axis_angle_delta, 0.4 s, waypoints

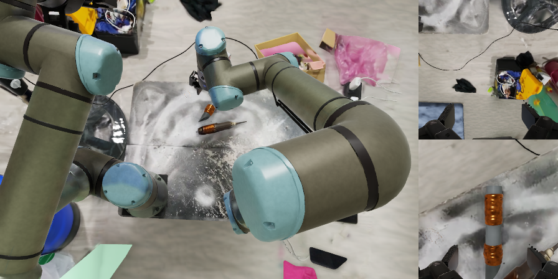R 324 21 72, 0 0 -100, -45 -89 0, 88. L 372 293 437, 51 0 -86, -1 100 0, 88. Camera -114 -3 981, 30 3 -95, 3 -100 -2

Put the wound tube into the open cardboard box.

right position: 0.2 -0.3 -0.7; rotation: -0.03 0.07 -1.00 0.1; gripper: 7.5
